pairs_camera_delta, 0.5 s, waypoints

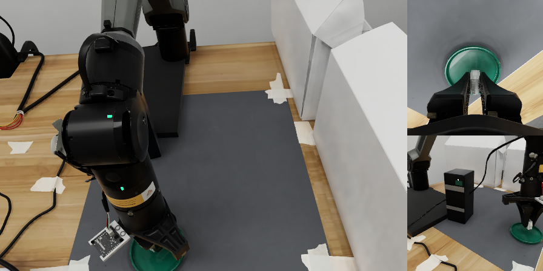R -70 150 420, 9 70 71, 71 45 -53, 12. Camera 450, -9 -64 -77

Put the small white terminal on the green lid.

position x=-3 y=+2 z=+0 rotation rx=+0.3 ry=-0.1 rz=+0.4 grip=-11
